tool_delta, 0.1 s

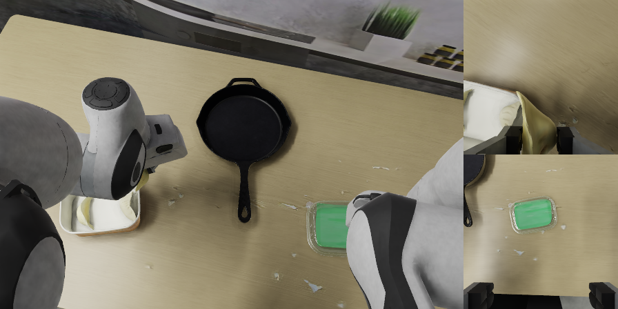R 258 646 178, -1 100 -2, 98 1 -20, 78. L -186 833 371, -1 100 0, 95 1 32, 28. Camera 946, 0 90 44, 100 0 0

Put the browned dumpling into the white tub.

R500500500500500500501 L476444500499501503498
